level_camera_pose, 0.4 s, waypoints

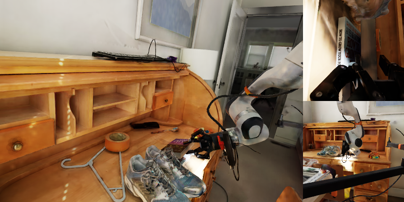R 201 391 711, -94 34 2, -33 -92 21, 38. Camera 456, 3 26 97, 99 -10 0
R550598428406534502467408521038

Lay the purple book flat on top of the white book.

R550599428408539501463411524083
